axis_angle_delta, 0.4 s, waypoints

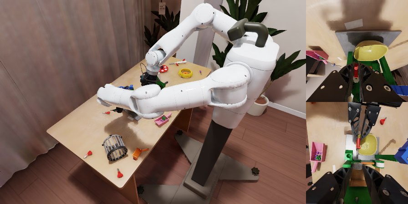R 466 65 115, 13 24 -96, 98 -16 9, 25. L 483 155 85, -13 -68 -72, 98 -18 0, 10. Camera -54 745 856, 41 -59 -69, -82 -57 0

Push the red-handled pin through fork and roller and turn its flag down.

right position: 0.0 0.0 -1.0; rotation: 0.14 -0.89 -0.43 0.1; gripper: 0.0
left position: 0.0 0.0 0.0; rotation: -0.27 0.09 -0.96 0.1; gripper: 0.0
